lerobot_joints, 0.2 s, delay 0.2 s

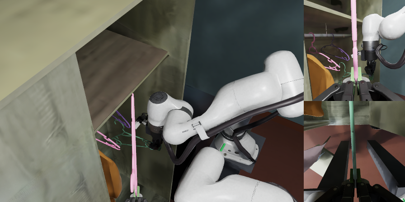R joints -19 -35 72 -153 46 130 16, 258 70 244, -1 -1 -100, 2 -100 1, 7. L joints 1 -73 101 -153 -10 89 112, 177 362 411, 52 -83 20, -85 -53 0, 7. Camera -107 718 1373, 36 -58 -74, -85 -53 0
{"right_j1.pos": -19.1, "right_j2.pos": -35.5, "right_j3.pos": 71.8, "right_j4.pos": -153.1, "right_j5.pos": 45.6, "right_j6.pos": 129.6, "right_j7.pos": 16.2, "right_grip.pos": 8, "left_j1.pos": 0.7, "left_j2.pos": -72.9, "left_j3.pos": 100.9, "left_j4.pos": -152.7, "left_j5.pos": -10.5, "left_j6.pos": 88.7, "left_j7.pos": 112.2, "left_grip.pos": 8}

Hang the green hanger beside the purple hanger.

{"right_j1.pos": -7.6, "right_j2.pos": -48.0, "right_j3.pos": 60.3, "right_j4.pos": -160.5, "right_j5.pos": 46.8, "right_j6.pos": 130.4, "right_j7.pos": 15.3, "right_grip.pos": 0, "left_j1.pos": 0.7, "left_j2.pos": -72.9, "left_j3.pos": 100.9, "left_j4.pos": -152.7, "left_j5.pos": -10.5, "left_j6.pos": 88.7, "left_j7.pos": 112.2, "left_grip.pos": 0}
